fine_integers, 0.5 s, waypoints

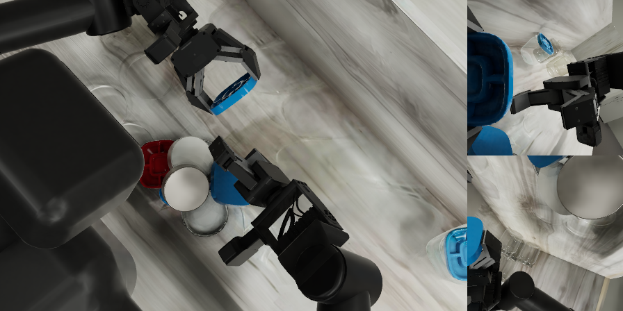R 270 -31 173, 9 93 -34, -36 35 86, 106. L 334 17 177, 1 -94 -35, -86 17 -48, 90. Camera 145 -180 1201, 11 12 -99, 74 -68 0
27024,-3086,17277,-3657,23347,15990,10626,33384,1713,17679,10961,-19082,13297,8951

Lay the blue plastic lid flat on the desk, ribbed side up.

17105,-4857,10020,-992,28358,9686,10652,34008,4569,11801,13358,-23553,8046,7464
